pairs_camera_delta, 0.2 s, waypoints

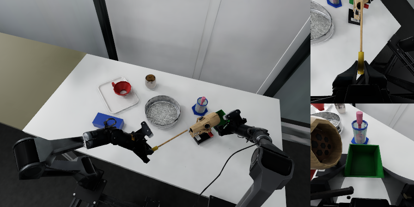R 360 106 974, -33 -11 94, 88 -39 26, 84. L -25 209 816, 59 44 68, 42 55 -72, 16. Camera 928, -1 -58 -82

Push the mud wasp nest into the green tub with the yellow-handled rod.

R: position x=-16 y=+5 z=-12 rotation rx=+0.0 ry=+0.6 rz=+0.2 grip=-12 | L: position x=+2 y=-2 z=+2 rotation rx=-3.4 ry=-4.5 rz=+3.7 grip=-15
